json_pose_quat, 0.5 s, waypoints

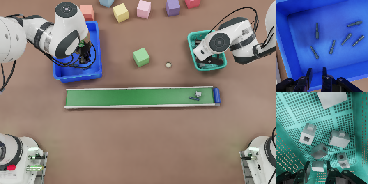R 545 -335 23, 52 -15 -84, 14 99 -9, 33. L 424 248 104, 5 3 -100, 100 -8 5, 22. Camera -86 0 1038, 34 2 -94, 0 -100 -2
{"right": {"position": [0.545, -0.335, 0.023], "rotation": [0.273, 0.056, 0.958, -0.062], "gripper": 0.033}, "left": {"position": [0.424, 0.248, 0.104], "rotation": [0.009, 0.736, 0.677, 0.029], "gripper": 0.022}}

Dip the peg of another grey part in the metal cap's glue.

{"left": {"position": [0.435, 0.353, 0.060], "rotation": [0.000, 0.734, 0.679, 0.000]}}
